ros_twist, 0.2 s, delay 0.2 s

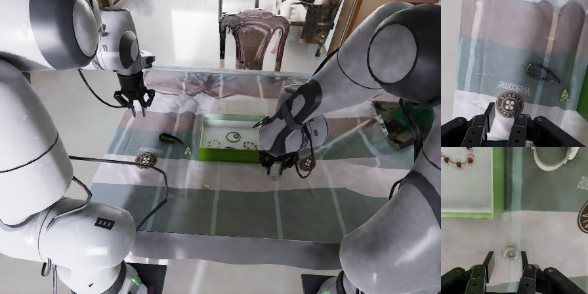R 421 -152 37, 0 0 -100, 3 -100 0, 39. L 538 345 179, 0 0 -100, 16 -99 0, 30. Camera -214 24 800, 70 2 -72, 6 -100 2

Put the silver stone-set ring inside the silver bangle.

right_twist: {linear: {x: 0.001, y: 0.002, z: 0.000}, angular: {x: -0.01, y: -0.01, z: -0.01}}
right_gripper: {position: 0.039}
left_twist: {linear: {x: 0.000, y: 0.000, z: 0.000}, angular: {x: 0.00, y: 0.00, z: 0.00}}
left_gripper: {position: 0.030}
